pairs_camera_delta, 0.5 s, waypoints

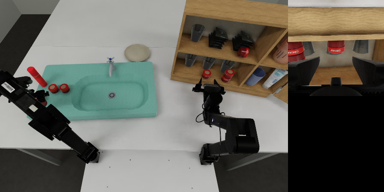R 367 -90 929, 16 -83 53, -99 -14 8, 73. L -519 29 801, 0 29 96, -98 17 -5, 48. Camera 837, 0 -54 -84

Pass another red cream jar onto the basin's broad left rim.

R: position x=-1 y=+2 z=+4 rotation rx=-0.7 ry=-0.1 rz=-0.6 grip=+1 | L: position x=-62 y=+32 z=+42 rotation rx=-8.5 ry=+0.3 rz=-8.5 grip=-13
